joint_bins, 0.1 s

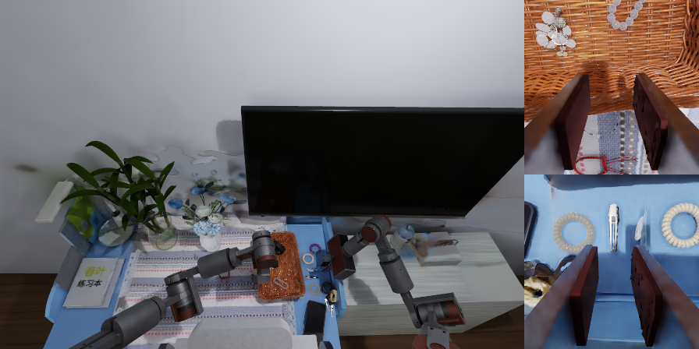R joints 139 -58 -115 -93 71 112 -52, 422 -293 103, 0 37 -93, 100 0 0, 19. L joints -132 -113 160 -77 -32 107 10, 416 -45 102, 3 -3 -100, -100 2 -3, 26. Camera -51 -37 1222, 67 -1 -75, -2 -100 -1

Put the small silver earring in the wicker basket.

128 128 128 128 128 128 128 54 127 132 127 126 131 137 144 73
